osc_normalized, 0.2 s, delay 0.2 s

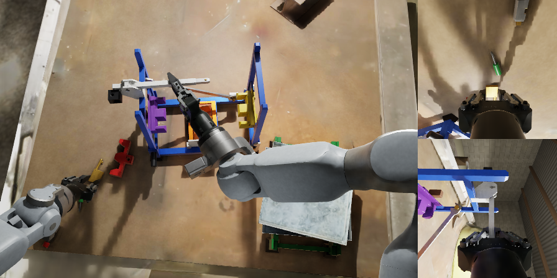R 588 185 305, 79 61 -3, 1 4 100, 12. L 389 415 13, 49 -11 -87, 29 96 4, 30. Camera 156 56 1149, 32 3 -95, 8 -100 0

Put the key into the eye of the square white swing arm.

[-0.007, -0.005, -0.012, -0.003, 0.007, 0.001, 1.00, 0.000, -0.003, 0.049, 0.000, 0.001, 0.000, 1.00]
